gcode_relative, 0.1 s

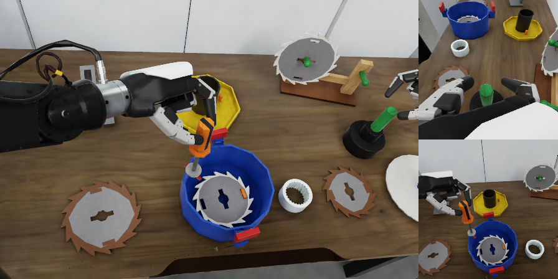R 474 -380 169, -6 81 -59, 100 7 0, 42, tips -5 109 185, -5 171 180, -14 122 115, -33 124 111, -52 127 109. L 378 73 257, -49 -65 -58, 76 -64 8, 24, tips 9 121 179, 8 164 176, 17 124 114, 36 124 110, 55 128 108. Camera 84 181 724, 50 -20 -84, -16 -98 14

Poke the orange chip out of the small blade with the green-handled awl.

T1 G91 G1 X0.0 Y0.2 Z0.7 A0.0 B0.0 C0.0 S50.0
T2 G91 G1 X-8.5 Y-13.4 Z-7.4 A0.1 B-0.1 C-6.4 S0.0
